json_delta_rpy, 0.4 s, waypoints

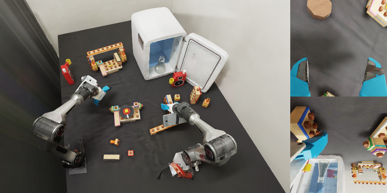R 329 -230 40, 49 8 -87, -16 99 0, 68. L 388 188 76, 47 1 -88, 69 -63 36, 119. Camera -191 -45 1030, 51 -3 -86, -3 -100 1

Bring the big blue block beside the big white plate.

{"right": {"position": {"x": 0.7, "y": -2.4, "z": 0.8}, "rotation": {"roll": 0.4, "pitch": -0.2, "yaw": -0.8}, "grip": 0.49}, "left": {"position": {"x": 0.4, "y": 0.5, "z": 0.2}, "rotation": {"roll": -0.3, "pitch": -0.1, "yaw": 0.0}, "grip": 0.90}}
